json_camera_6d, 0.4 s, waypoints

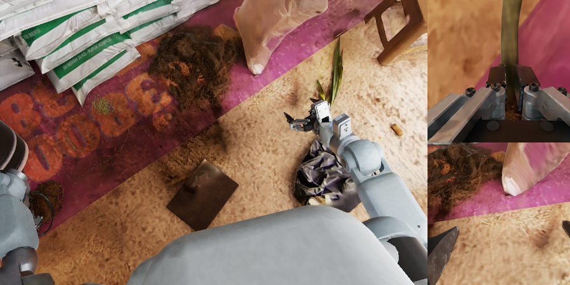R 277 -122 1037, -38 -55 74, 88 -46 11, 101. L -631 316 1118, -12 61 78, -96 -28 7, 8. Camera 1199, 0 -26 -97
{"right": {"position": [0.277, -0.122, 1.037], "rotation": [-0.286, -0.695, -0.659, 0.880, -0.462, 0.106], "gripper": 0.101}, "left": {"position": [-0.631, 0.316, 1.118], "rotation": [-0.266, 0.738, -0.620, -0.956, -0.284, 0.073], "gripper": 0.008}}

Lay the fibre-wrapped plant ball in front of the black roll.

{"right": {"position": [0.277, -0.122, 1.037], "rotation": [-0.286, -0.695, -0.659, 0.880, -0.462, 0.106], "gripper": 0.101}, "left": {"position": [-0.631, 0.314, 1.113], "rotation": [-0.267, 0.738, -0.619, -0.956, -0.284, 0.074], "gripper": 0.042}}
